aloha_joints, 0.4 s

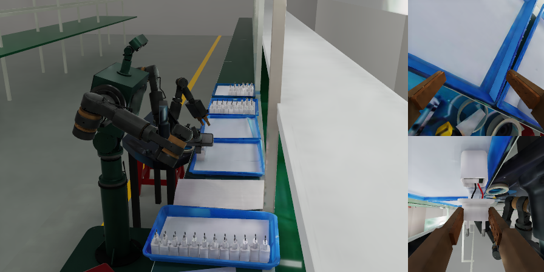R joints -5 74 157 102 40 -10 23, 367 57 99, -3 85 -52, -100 -3 0, 27. L joints -120 -114 106 -153 42 134 -13, 356 431 81, 50 3 -86, 51 -82 27, 72. Camera 591 -1836 836, -10 93 -34, 99 11 0
[-2.100, -1.989, 1.843, -2.676, 0.728, 2.339, -0.218, 1.00, -0.089, 1.291, 2.737, 1.775, 0.699, -0.171, 0.404, 0.37]

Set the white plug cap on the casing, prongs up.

[-2.100, -1.989, 1.843, -2.676, 0.728, 2.339, -0.218, 1.00, -0.097, 1.313, 2.718, 1.740, 0.618, -0.141, 0.467, 0.23]
